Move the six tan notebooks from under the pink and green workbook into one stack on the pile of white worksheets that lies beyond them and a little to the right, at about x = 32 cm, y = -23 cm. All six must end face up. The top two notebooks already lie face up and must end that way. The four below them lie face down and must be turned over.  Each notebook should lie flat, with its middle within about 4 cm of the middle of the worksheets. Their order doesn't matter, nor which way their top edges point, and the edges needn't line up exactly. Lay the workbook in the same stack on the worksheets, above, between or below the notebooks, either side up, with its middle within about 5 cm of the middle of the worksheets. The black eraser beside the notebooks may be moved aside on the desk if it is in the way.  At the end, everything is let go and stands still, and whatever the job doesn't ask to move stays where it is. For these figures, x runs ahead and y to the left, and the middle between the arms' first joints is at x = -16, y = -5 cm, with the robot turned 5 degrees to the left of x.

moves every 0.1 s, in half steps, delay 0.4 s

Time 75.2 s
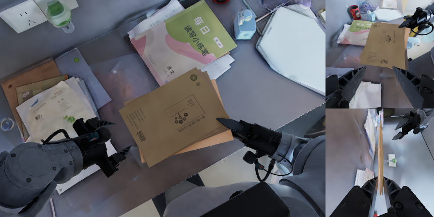C577 R536677287409506542495400503008e629609232 L473663272548579538563500422066e409594181

L496490502
L494490501
L494492501
L496492502
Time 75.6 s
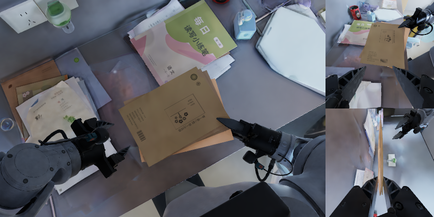C577 R536677287410506542495400503008e629609232 L473663272548579538562500422066e409593180

R499498502 L496492502
L498494503
L501496503
L501496503
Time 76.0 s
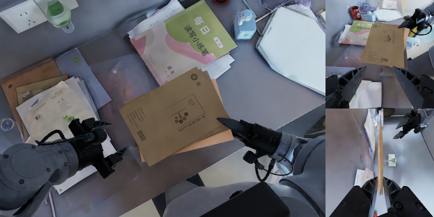C577 R536677287410505542495400503008e629609232 L472662272548579538562500422066e409593179

L501496503
L501496503
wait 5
R496490509488506507493
R491478518474512517493
R488474518471514522493
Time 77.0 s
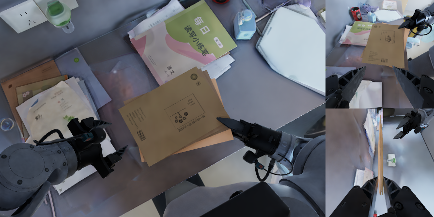C577 R536677287409505542496400503008e629609231 L472661272548579538562500422066e409592179

R487478516472512520493
R487478516474510521493
R486476517473512523493
R486478517472512524493
R486476517473510526493
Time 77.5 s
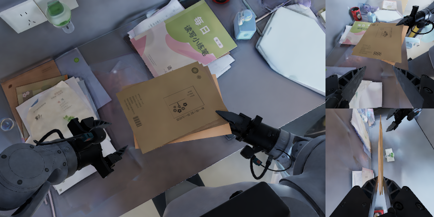C577 R534673292413502550510403522008e628609230 L472661272548579539562500422066e409592179

R486480517474508524493
R486480517476508525493
R486482517475508527493
R486486517473508526493
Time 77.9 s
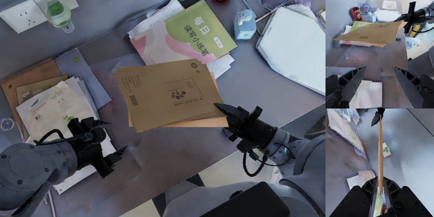C577 R532668296418499557529413539008e627610229 L472661272548579539562500422066e409592179

R486490517473508526493
R487492516475508527493
R487494516475508527493
R487496516475506527493
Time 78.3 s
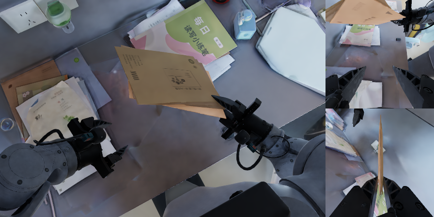C577 R529665300423496563547429552008e626613229 L472661272548579539562500422066e409592179

R486494514477506528493
R486494514477506528493
R487496516477506528493
R487494516477506528493
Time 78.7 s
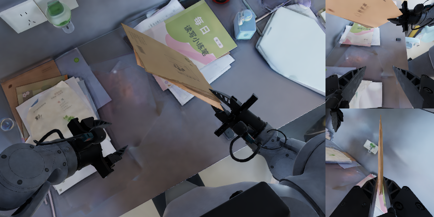C577 R527664304428494569562451561008e625616230 L472661272548579539562500422066e409592179

R486496514478504529493
R486496514478504529493
R487498516478506529493
R487498513477504531493
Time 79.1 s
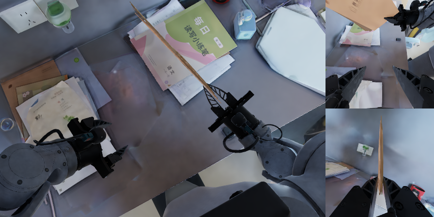C577 R525663308434493574574480564008e623621231 L472661272548579539562500422066e409592179

R488502514477504531493
R488504514478504529493
R488508514479504527493
R486510514478504529493
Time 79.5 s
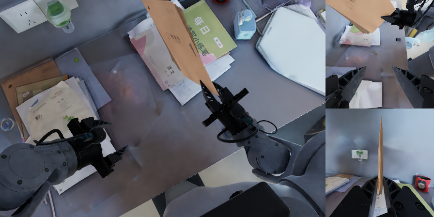C577 R523663312439492579578508562008e621625233 L472661272548579539562500422066e409592179

R486514514478506529493
R487514513478506529493
R489516512478504529493
R489518512480504530493e474526485
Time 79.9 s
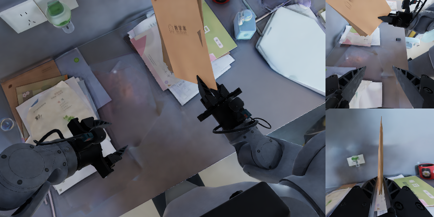C577 R521665315444494582576535555008e619629235 L472661272548579539562500422066e409592179

R488520514480504530493e469528477
R493522514480508530493
R491520513481506528493
R489522509481504528493
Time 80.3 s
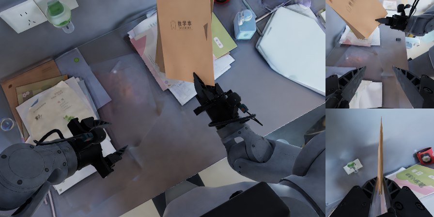C577 R519669317447496585569556546008e616633236 L472661272548579539562500422066e409592179

R494514506491502518493e473516472
R495516504491502513493e469516463
R501526506486506517493
R497530505485506519493
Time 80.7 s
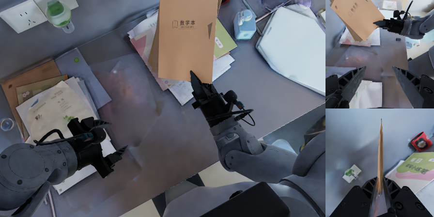C577 R518674320452498587555577532008e610638232 L472661272548579539562500422066e409592179

R494526506486504517493
R492524504488502518493
R495522504489502517493e477512484
R496518502491502511493e479510484
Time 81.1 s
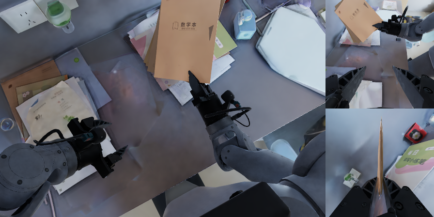C577 R517679322455501589546586522008e605641229 L472661272548579539562500422066e409592179

R499516504491504511493
R499516502491504513493
R498514503491504513493
R496512502492502512493
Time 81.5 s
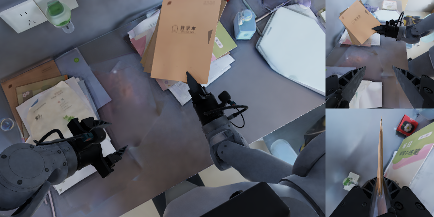C577 R516683323456504590536592513008e602643228 L472661272548579539562500422066e409592179

R496508502493502510493
R498510503493502510493
R498508503493502510493
R499508502494502508493
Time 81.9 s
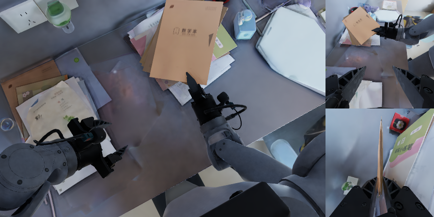C577 R516686323457506590529596507008e599644226 L472661272548579539562500422066e409592179

R499506502494502508493
R499508502494502508493
R499506502494502508493
R499504502496502507493
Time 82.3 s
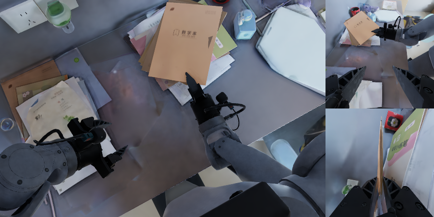C577 R516688324458509590522598501008e598645226 L472661272548579539562500422066e409592179

R497504501496502507493
R497506501494502508493
R499508502493502510493
R499508502493502510493
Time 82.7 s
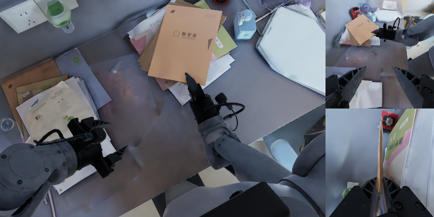C577 R516690324459511591516599495008e596646225 L472661272548579539562500422066e409592179

R499506502492502509493
R499506502493502507493
hold
hold
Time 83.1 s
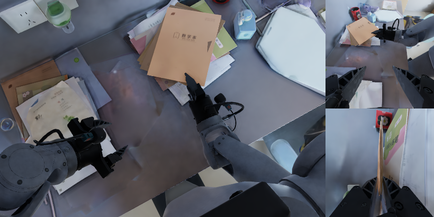C577 R516692324460514590509599489008e595646224 L472661272548579539562500422066e409592179

hold
hold
R500500500497500501514
R500500500494500498513
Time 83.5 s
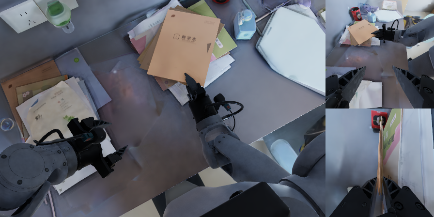C577 R515692324460515590506599487008e595646224 L472661272548579539562500422066e409592179

R499502502479500491523
R500506500468500486515
R497498501468500486521
R497502501467498485515
R494500501467498485521
R497496505468500486514
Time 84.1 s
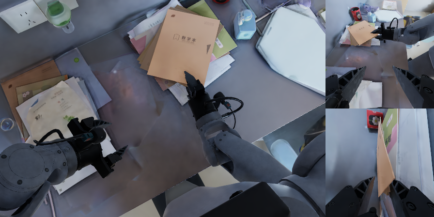C577 R515694325462529588511596473032e597646225 L472661272548579539562500422066e409592179

R494494506470500487521
R494494508470498487515
R499496497483498493507
R505496489
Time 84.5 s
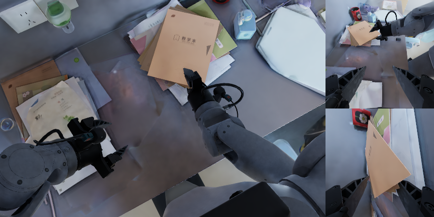C577 R516696325467556576522583449059e599646230 L472661272548579539562500422066e409592179

R512510472
R514512468
R513512470
R513506470e509486472
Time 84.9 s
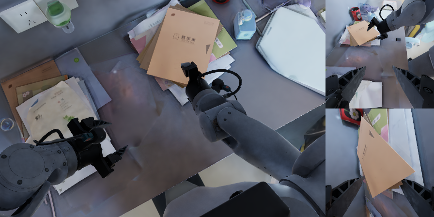C577 R516695324470566568527575439074e599647235 L472661272548579539562500422066e409592179

R514502468500500500500e511482469
R511502476
R535470476513500506500
R557434473528500512500
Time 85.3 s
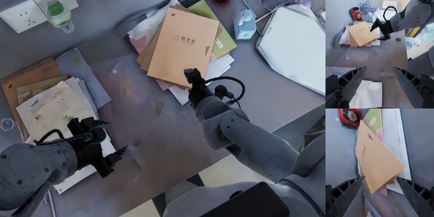C577 R518696320470566568527575439074e602644231 L472661272548579539562500422066e409592179

R563444463523500508500
R555458464517500507500
R532482478508500503500
R514506486
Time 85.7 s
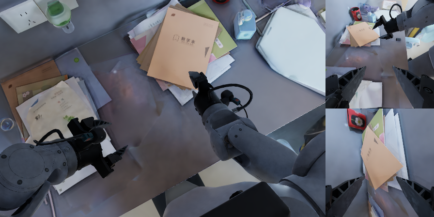C577 R525686316466552578521585452074e608636223 L472661272548579539562500422066e409592179

R503504495
R501504496
R501504496
R501504496
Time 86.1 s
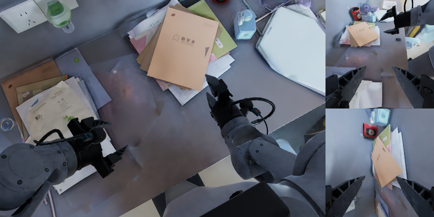C577 R530682313465547581519588457074e613627217 L472661272548579539562500422066e409592179

R499504497
hold
hold
hold
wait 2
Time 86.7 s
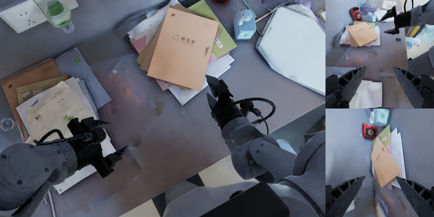C577 R530682313465547581519588457074e613627217 L472661272548579539562500422066e409592179

hold
hold
hold
hold
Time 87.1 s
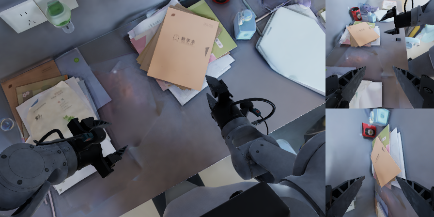C577 R530682312465547581519588457074e613627217 L472661272548579539562500422066e409592179

hold
hold
hold
hold
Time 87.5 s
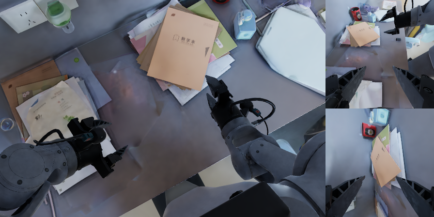C577 R530682312465547581519588457074e613627217 L472661272548579539562500422066e409592179

done
